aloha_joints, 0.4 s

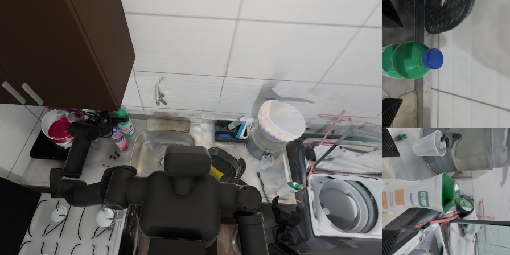R joints 71 -9 -31 -107 -43 -24 12, 113 -562 270, 85 -37 -38, -40 -92 1, 103. L joints 0 58 18 -113 79 63 23, 512 443 378, 72 1 -69, 0 -100 -1, 103. Camera -188 -29 1452, 52 2 -85, 7 -100 2
[0.008, 1.006, 0.321, -1.975, 1.375, 1.095, 0.406, 1.00, 1.231, -0.156, -0.542, -1.872, -0.745, -0.421, 0.214, 1.00]

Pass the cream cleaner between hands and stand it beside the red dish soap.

[0.008, 1.006, 0.321, -1.975, 1.375, 1.095, 0.406, 1.00, 1.097, -0.230, -0.536, -1.804, -0.737, -0.341, 0.153, 1.00]
